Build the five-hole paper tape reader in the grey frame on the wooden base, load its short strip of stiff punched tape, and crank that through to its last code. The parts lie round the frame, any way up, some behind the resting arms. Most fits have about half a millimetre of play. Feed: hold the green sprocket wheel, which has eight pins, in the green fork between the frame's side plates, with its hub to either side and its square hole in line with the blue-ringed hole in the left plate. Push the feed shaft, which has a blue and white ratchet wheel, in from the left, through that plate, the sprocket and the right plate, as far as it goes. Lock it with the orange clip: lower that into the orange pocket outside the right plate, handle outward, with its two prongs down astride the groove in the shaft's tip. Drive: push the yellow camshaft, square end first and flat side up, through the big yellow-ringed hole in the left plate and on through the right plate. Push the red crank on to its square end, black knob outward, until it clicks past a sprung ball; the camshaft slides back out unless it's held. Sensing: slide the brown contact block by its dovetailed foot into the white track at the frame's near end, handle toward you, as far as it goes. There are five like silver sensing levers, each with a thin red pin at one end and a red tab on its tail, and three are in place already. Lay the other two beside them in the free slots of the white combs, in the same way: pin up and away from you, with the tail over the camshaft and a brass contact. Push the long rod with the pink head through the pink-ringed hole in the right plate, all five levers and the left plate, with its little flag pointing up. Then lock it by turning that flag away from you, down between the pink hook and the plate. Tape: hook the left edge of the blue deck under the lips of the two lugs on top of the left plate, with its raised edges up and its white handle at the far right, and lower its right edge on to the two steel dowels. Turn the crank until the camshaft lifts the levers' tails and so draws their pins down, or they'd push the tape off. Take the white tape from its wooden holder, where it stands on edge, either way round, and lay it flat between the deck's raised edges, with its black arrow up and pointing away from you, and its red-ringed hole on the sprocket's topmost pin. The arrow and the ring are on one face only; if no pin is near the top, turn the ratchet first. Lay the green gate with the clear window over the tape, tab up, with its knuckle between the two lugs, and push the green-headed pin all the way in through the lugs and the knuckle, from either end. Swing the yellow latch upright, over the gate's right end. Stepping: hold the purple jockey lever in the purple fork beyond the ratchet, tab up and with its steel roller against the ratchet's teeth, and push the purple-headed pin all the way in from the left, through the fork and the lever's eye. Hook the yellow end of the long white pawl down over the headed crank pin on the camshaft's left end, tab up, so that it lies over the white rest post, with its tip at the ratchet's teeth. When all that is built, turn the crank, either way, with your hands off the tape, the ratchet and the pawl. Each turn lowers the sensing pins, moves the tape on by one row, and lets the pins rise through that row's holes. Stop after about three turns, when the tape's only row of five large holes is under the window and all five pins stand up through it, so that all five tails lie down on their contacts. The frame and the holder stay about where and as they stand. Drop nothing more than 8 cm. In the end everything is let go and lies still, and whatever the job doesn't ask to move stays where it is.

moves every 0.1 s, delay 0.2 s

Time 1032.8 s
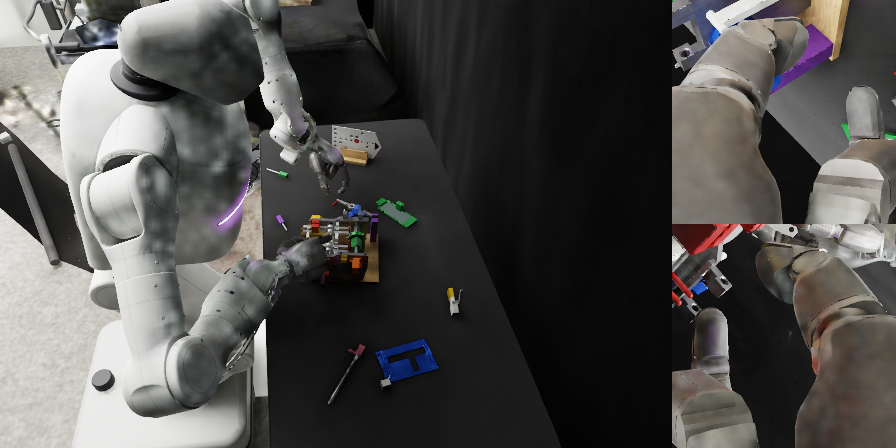C546 R487727453507560580400504506028e440676340 L500740511510572431572542555033e450630562

L499511507504496496500
L499511506504496497500
L500510506504496497500
L499509505503497497500
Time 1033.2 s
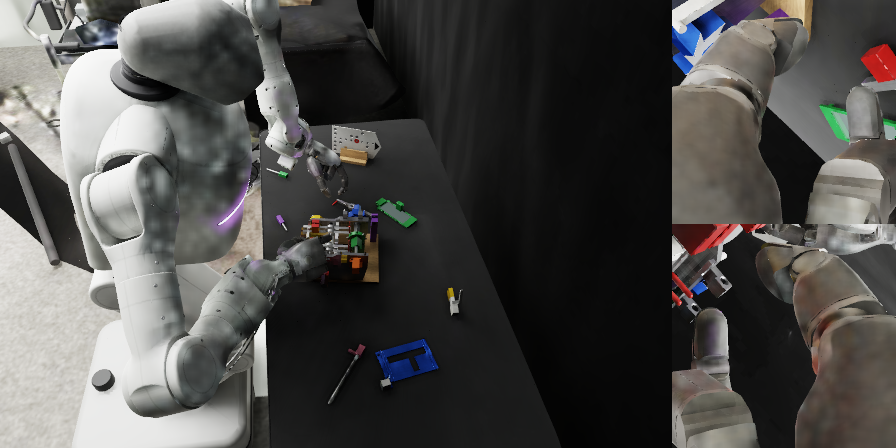C546 R487727453507560580400504506028e440676340 L500744514520575437571533562033e450634562

L499508504502498498500
L500508504502498498500
L500507503502498498500
L499506503502498498500
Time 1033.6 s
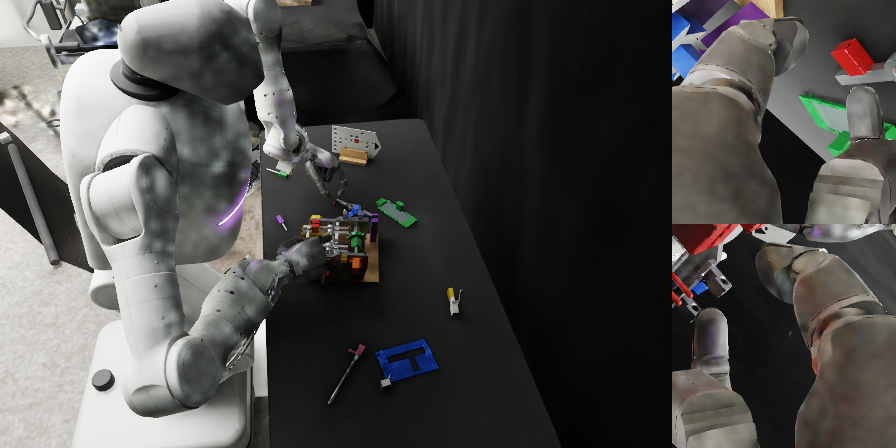C546 R487727453507560580400504506028e440676340 L500748516526577441570528566033e450638561

L499505503502498498500
L499505502
L500505502501499499500
L500505502502499499500e495507502
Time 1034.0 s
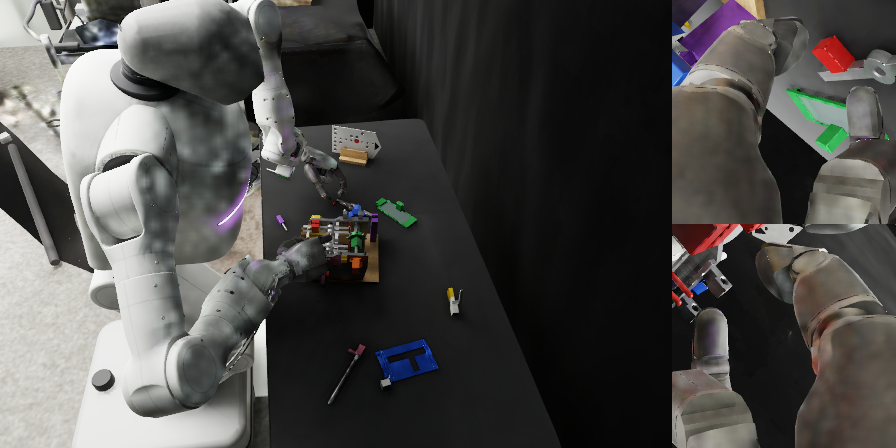C546 R487727453507560580400504506028e440676340 L500750517529578444569524569033e450641561

L499504501502499499500e494507503
L499503502
L499503501501499499500
L500503501
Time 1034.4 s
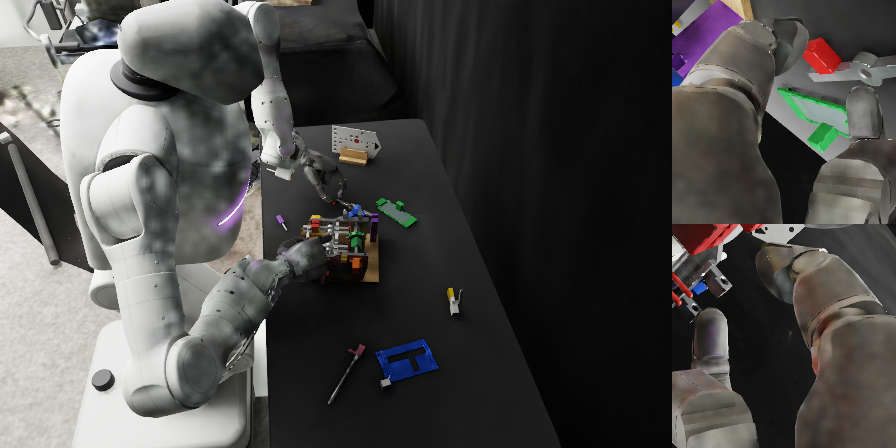C546 R487727453507560580400504506028e440676340 L500752518531578446568522570033e449643561

L500503501501499499500
L500503501
L499504501
L499504502501499499500e494506502
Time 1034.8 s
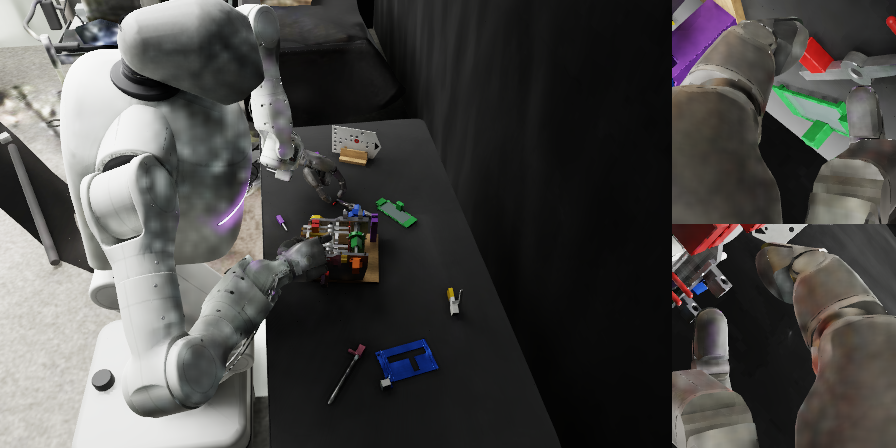C546 R487727453507560580400504506028e440676340 L500753519533579448567520571033e449645561

L500503502e493507503
L499503502501499499500
L499503501
L499502500
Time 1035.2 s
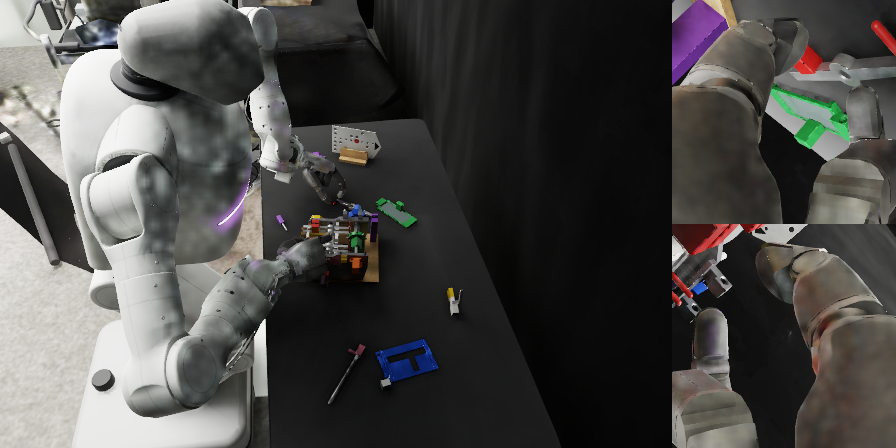C546 R487727453507560580400504506028e440676340 L500755520535579449566518573033e447647561

hold
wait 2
L505501500501500498500
L509501501502499497500
L508502502
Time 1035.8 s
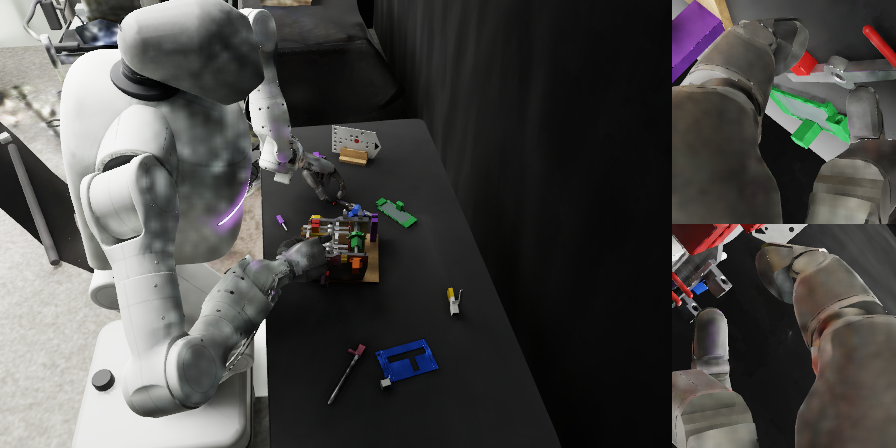C546 R487727453507560580400504506028e440676340 L501755520536579450567516573033e446648561

L506503503501499498500
L506502502
L504502502501499499500
L505501501503497498500
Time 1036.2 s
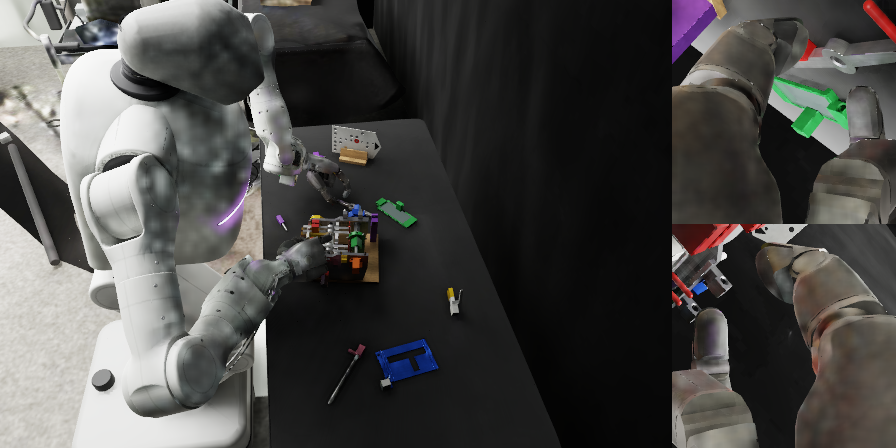C546 R487727453507560580400504506028e440676340 L504756521539578452566513574033e443652562

L504502501505496498500
L501504504505496499500
L502503502505496498500
L502503502504496498500e486514500
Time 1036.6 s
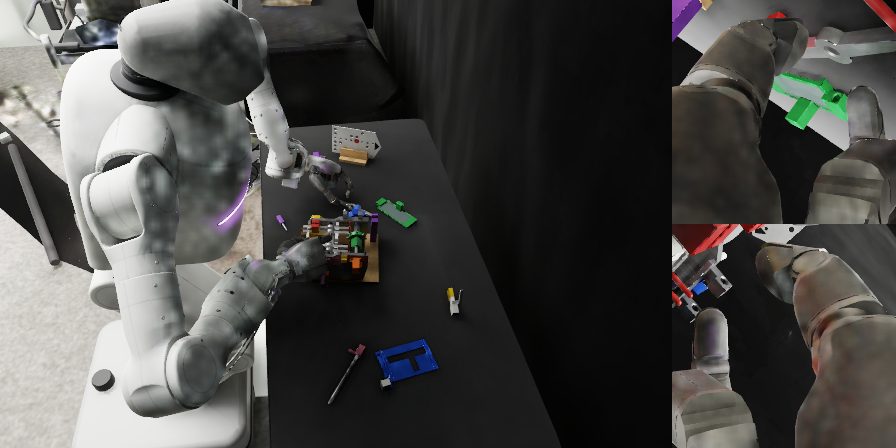C546 R487727453507560580400504506028e440676340 L507756521544580458563506578033e439657562

L500503502503497500500
L500503500
L501503499
L501503499
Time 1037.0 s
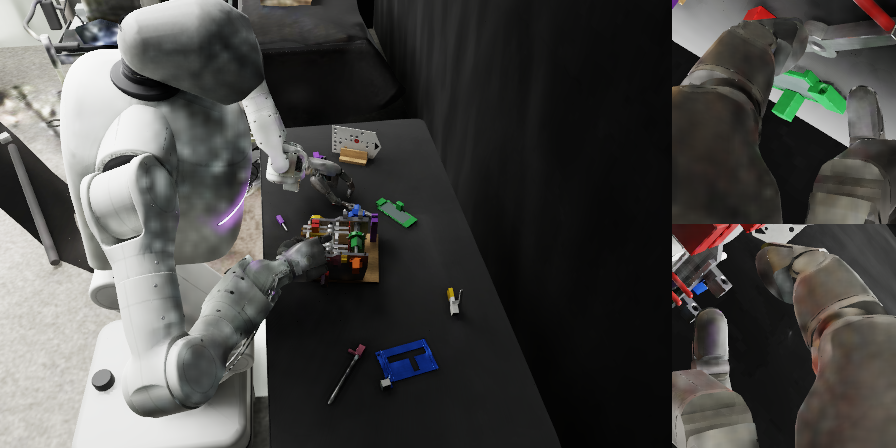C546 R487727453507560580400504506028e440676340 L507757521547581464559501580033e435661562

L502503499e492508499
L502503499501499500500e491509499
L498505500
L501503499
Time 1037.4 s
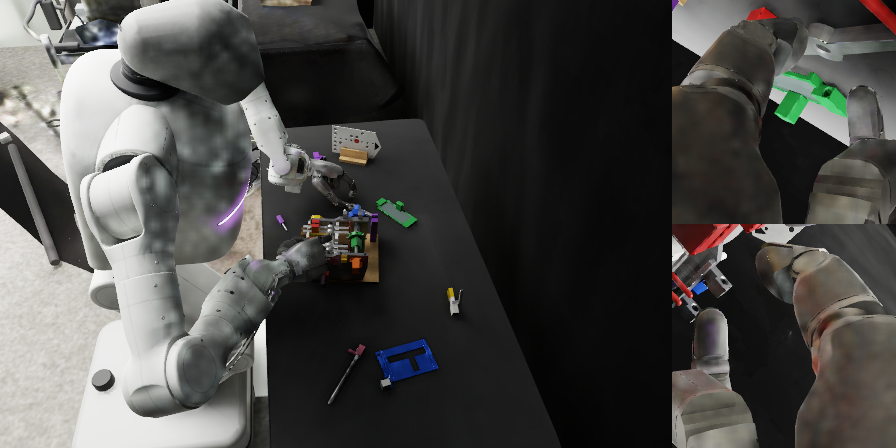C546 R487727453507560580400504506028e440676340 L508758521547581465559500581033e434663561

L502503499
L501504499501499499500
L500503500e492508499
Le490506500
